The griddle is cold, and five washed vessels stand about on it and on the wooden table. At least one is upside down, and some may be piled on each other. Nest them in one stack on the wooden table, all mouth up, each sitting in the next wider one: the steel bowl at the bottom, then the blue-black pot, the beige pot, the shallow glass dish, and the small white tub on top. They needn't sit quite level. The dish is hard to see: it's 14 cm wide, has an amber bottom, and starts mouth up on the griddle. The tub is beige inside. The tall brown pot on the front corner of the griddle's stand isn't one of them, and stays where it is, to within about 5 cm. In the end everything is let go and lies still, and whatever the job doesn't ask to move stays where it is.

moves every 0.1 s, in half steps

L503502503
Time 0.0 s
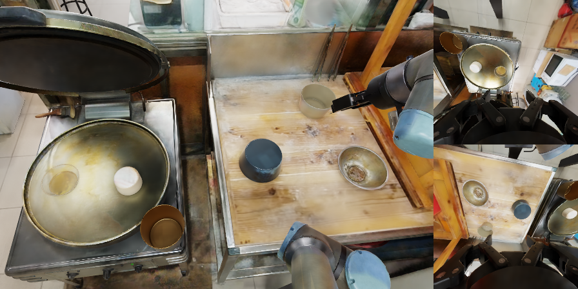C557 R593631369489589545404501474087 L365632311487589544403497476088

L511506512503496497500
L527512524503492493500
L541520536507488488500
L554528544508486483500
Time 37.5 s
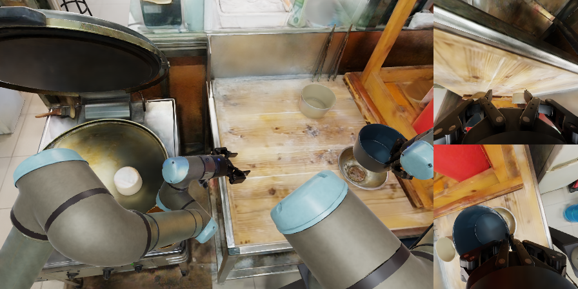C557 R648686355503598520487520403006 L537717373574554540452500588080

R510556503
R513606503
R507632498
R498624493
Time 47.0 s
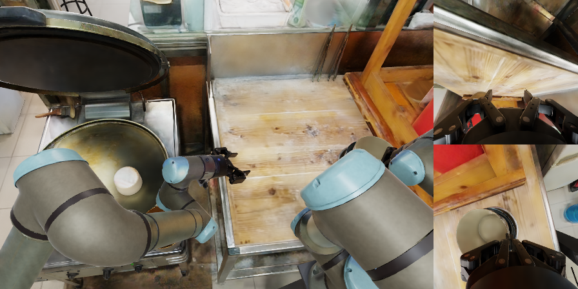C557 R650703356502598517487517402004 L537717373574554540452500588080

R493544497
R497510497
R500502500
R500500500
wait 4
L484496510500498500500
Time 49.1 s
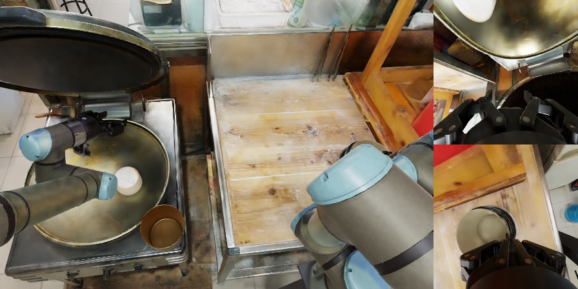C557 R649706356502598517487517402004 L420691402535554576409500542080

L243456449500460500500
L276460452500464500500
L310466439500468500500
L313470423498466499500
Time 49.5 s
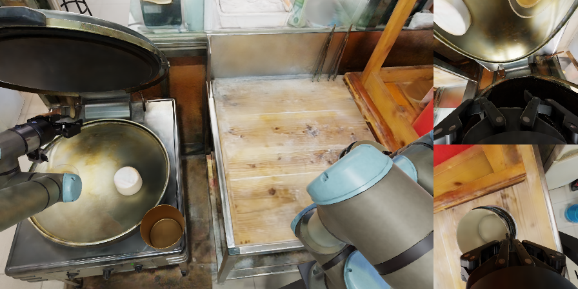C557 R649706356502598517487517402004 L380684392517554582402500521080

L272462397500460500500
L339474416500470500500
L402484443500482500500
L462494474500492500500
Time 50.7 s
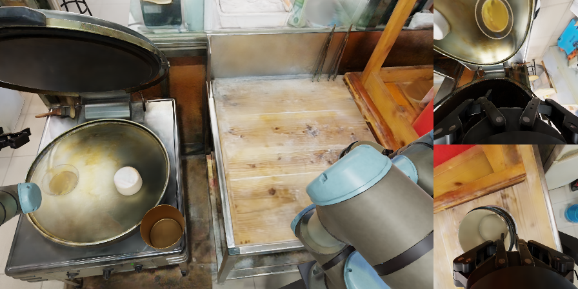C557 R649705356502598517487517402031 L351680378502554584400500503080

R499474494500500500509
R501476496
R500474497
R498476496
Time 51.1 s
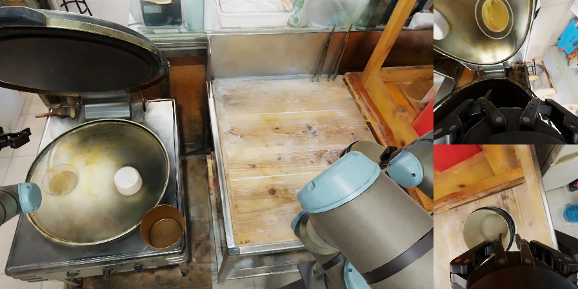C557 R649701355502598517487517402036 L351679378502554584400500503080

R500484497
R501494498
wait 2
R495500503
R483498515500496500500
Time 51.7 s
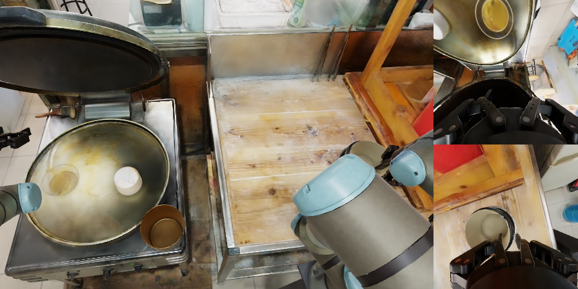C557 R648699355502598517487517402036 L351679378502554584400500503080

R462492531501492498500
R441488547501486498500
R419484558503482497500
R397482566501478496500
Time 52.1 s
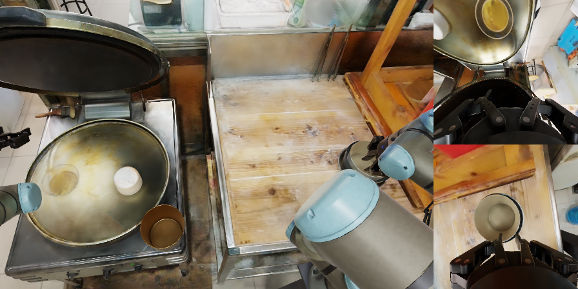C557 R637697364502598518497519402036 L351679378502554584400500503080

R375478569503476497500
R355476568503472497500
R334474561505470497500
R318472550505468497500
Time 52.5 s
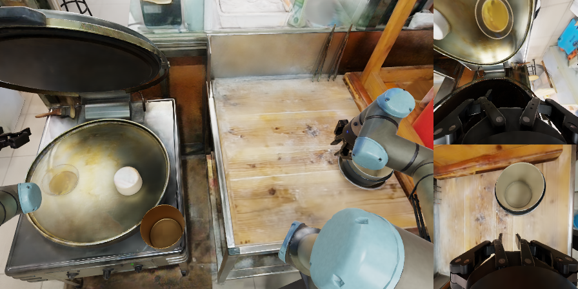C557 R609692376500598521515521403036 L351679378502554584400500503080

R303470536506468499500
R296470520506468499500
R290472502507468501500
R291472482507468501500
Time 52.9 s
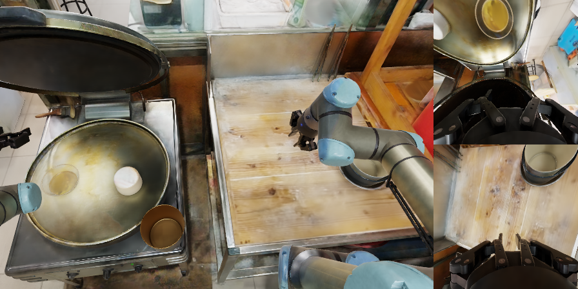C557 R571687379496597525534524409036 L351679378502554584400500503080

R296472463507468503500
R307472449507470503500
R321474438506474505500
R344478432505476504500
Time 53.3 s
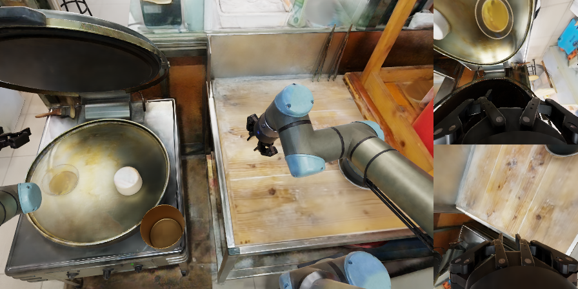C557 R536682370488596527550529418036 L351679378502554584400500503080

R369480433503480503500
R395484438503484503500
R424488451502488504500
R454494468500492503500
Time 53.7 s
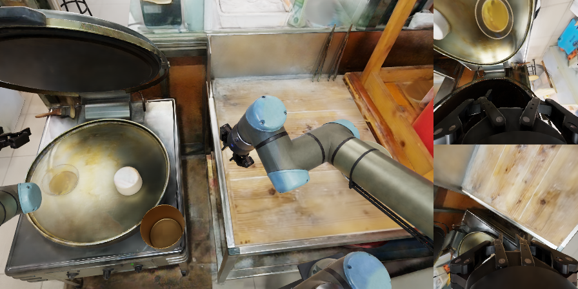C557 R518679359484595527557532424036 L351679378502554584400500503080

R480496486
R495500496
hold
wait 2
R493500505
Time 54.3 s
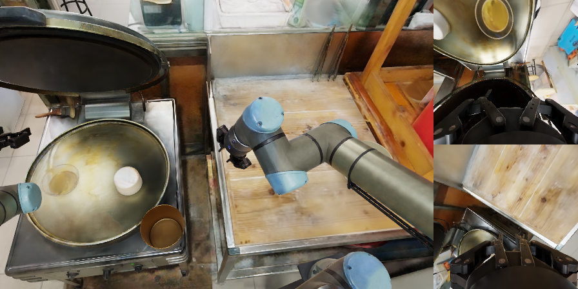C557 R517679358483595527558532425036 L351679378502554584400500503080

R471496517502494501500
R438490535503488503500
R403488550502480504500
R368490561502476504500
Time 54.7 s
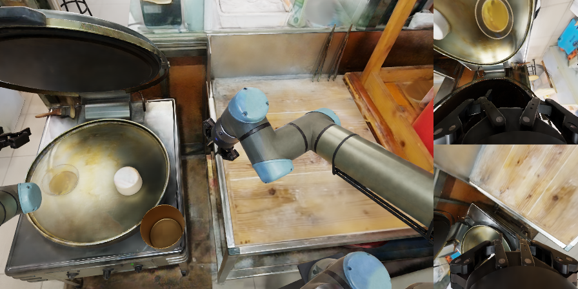C557 R504677365479594527563534430036 L351679378502554584400500503080

R338500567501472506500
R311514565502468507500
R288534558502466507500
R271552544502462507500
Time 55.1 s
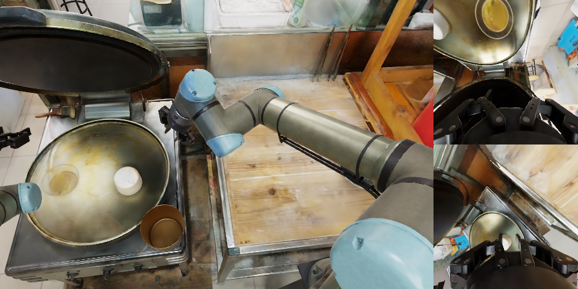C557 R469680377470593523575537445036 L351679378502554584400500503080

R260574527502462507500
R259594505502460507500
R264612483502462507500
R277622464502464507500
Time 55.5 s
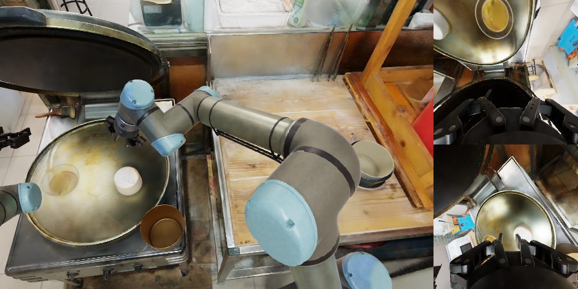C557 R425698377461591516584542465036 L351679378502554584400500503080

R295628447502466507500
R321626438502468507500
R351620433502472507500
R382604436501478506500
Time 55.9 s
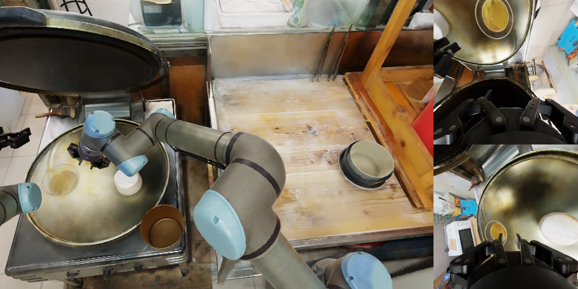C557 R393720366455589509587546482036 L351679378502554584400500503080

R416582445500482503500
R451550465499490502500
R480524484
R495506496
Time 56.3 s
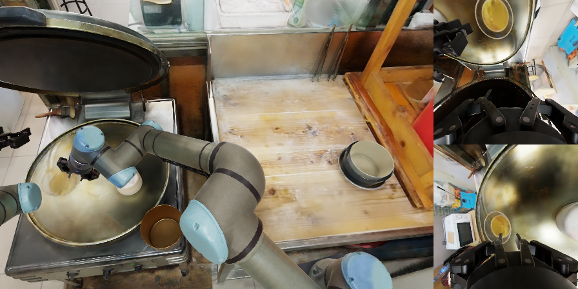C557 R384728361454588506587547488036 L351679378502554584400500503080

hold
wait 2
R486534504
R467598512
R460624514
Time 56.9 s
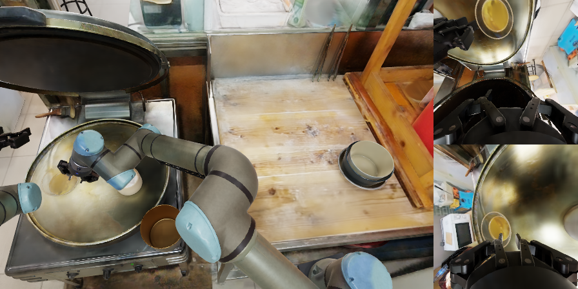C557 R381738362453588506587547488036 L351679378502554584400500503080

R478582508
R493524502
hold
hold
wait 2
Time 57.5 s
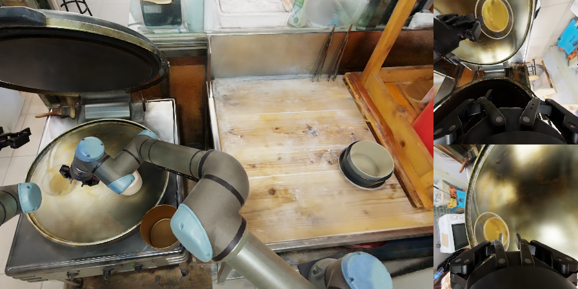C557 R379745363453588506587547488036 L351679378502554584400500503080

R500500500501500498464
R500498500500500500464
R500498500502498501464
R500500500500498500480
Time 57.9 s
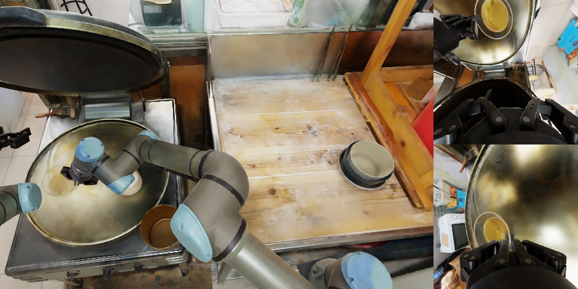C557 R379745362453588506587547488006 L351679378502554584400500503080

R502498501500500500494
R502498501500502500494
R500488500502500501494
R500476500
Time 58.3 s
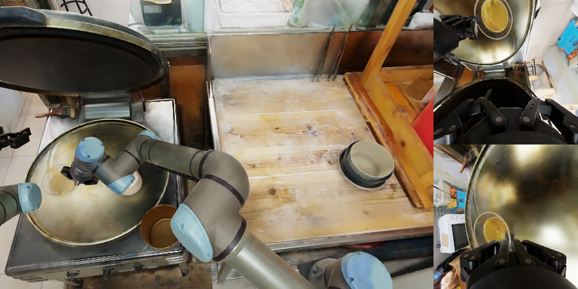C557 R379744363454588506588547488006 L351679378502554584400500503080

R500466500
R497464500
R498476499
R497486500
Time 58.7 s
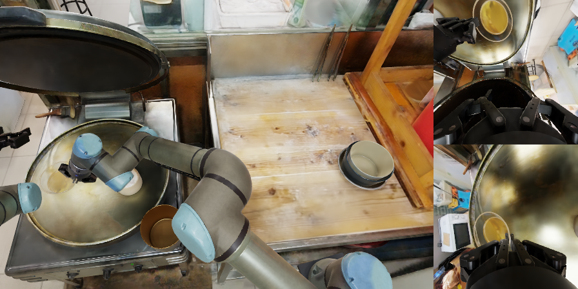C557 R379740363454588506588547488006 L351679378502554584400500503080

R497492500
R498494499
R498496499
R498496499
R499496502
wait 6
R507492508498504499494
